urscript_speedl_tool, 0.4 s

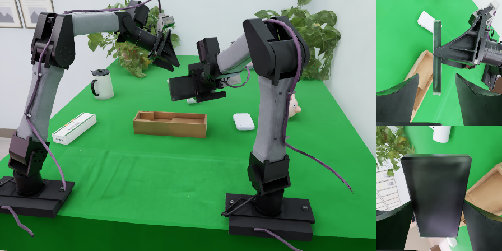R 20 413 1023, -8 51 85, 21 85 -49, 79. L -51 345 1045, 88 46 8, 34 -51 -79, 61. Camera 584, 0 49 87, 100 1 0

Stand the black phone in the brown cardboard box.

speedl(in_tool([0.000, 0.000, -0.002, -0.01, 0.00, 0.00]), a=5) # right
rq_move(143) # right
speedl(in_tool([0.001, -0.001, 0.001, 0.00, 0.00, 0.00]), a=5) # left
rq_move(75) # left
